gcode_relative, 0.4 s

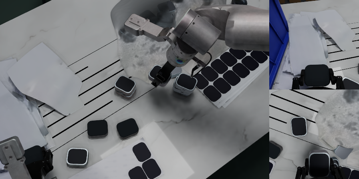R 481 -203 106, 23 11 -97, 45 -90 0, 47. L 442 197 94, 80 -5 -60, -7 -100 0, 58. Camera 155 65 864, 38 -21 -90, -49 -87 0

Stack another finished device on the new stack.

T1 G91 G1 X14.2 Y34.9 Z-10.3 A0.1 B0.3 C1.3 S1.4
T2 G91 G1 X0.0 Y0.0 Z0.0 A0.0 B0.0 C0.0 S16.4
